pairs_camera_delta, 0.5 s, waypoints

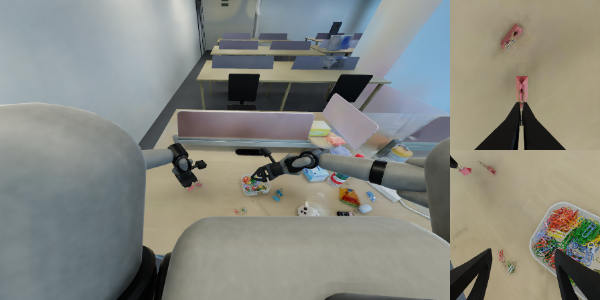R 151 125 645, -70 39 60, 63 -7 77, 61. L -181 175 675, 2 68 73, 65 54 -53, 4. Base. Camera 690, 0 -71 -71

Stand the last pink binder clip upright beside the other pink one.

R: position x=+44 y=+5 z=-8 rotation rx=+7.7 ry=-1.9 rz=-18.9 grip=+5 | L: position x=-1 y=+10 z=+11 rotation rx=-2.0 ry=-0.7 rz=+1.9 grip=-2 | base forward=+0 left=+0 turn_left=+0.0
